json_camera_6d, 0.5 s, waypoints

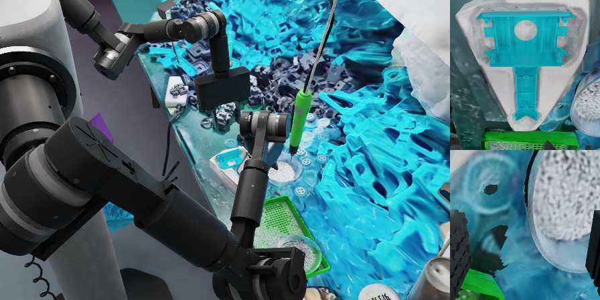R 116 63 1308, 24 43 87, 55 -80 24, 46. L 6 -79 1352, 10 84 53, 92 -28 28, 59. Camera 1026, 0 -72 -69
{"right": {"position": [0.116, 0.063, 1.308], "rotation": [-0.797, -0.424, 0.431, 0.553, -0.799, 0.236], "gripper": 0.046}, "left": {"position": [0.006, -0.079, 1.352], "rotation": [-0.385, -0.460, 0.800, 0.918, -0.282, 0.280], "gripper": 0.059}}

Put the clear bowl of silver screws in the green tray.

{"right": {"position": [0.124, 0.079, 1.341], "rotation": [-0.796, -0.424, 0.431, 0.553, -0.800, 0.234], "gripper": 0.023}, "left": {"position": [0.006, -0.079, 1.352], "rotation": [-0.387, -0.459, 0.800, 0.917, -0.284, 0.281], "gripper": 0.060}}
